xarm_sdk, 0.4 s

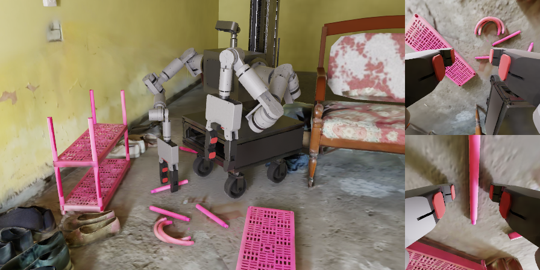R 340 -159 19, 0 0 -100, 2 100 0, 106. L 394 415 402, 4 -5 -100, -1 -100 5, 106. Camera 1239 1547 1042, -52 -78 -34, -83 56 0
right.set_servo_cartesian([340.2, -158.7, 18.6, 179.8, -0.1, 179.0])
right.set_gripper_position(850)
left.set_servo_cartesian([394.4, 414.8, 401.8, 177.4, -2.3, -0.2])
left.set_gripper_position(850)

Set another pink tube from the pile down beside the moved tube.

right.set_servo_cartesian([340.4, -158.2, 15.6, 179.6, 0.0, 179.2])
right.set_gripper_position(847)
